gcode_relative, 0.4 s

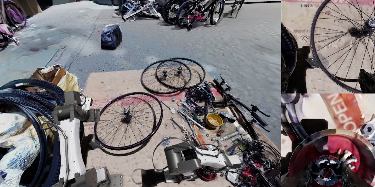R 25 -396 44, 15 -12 -98, -51 -86 3, 38. L 274 275 325, 48 0 -87, 2 -100 1, 94. Camera -119 8 894, 69 -5 -72, -9 -100 -2

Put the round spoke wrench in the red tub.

T1 G91 G1 X-1.1 Y3.0 Z-4.4 A1.3 B-0.2 C0.1 S0.0
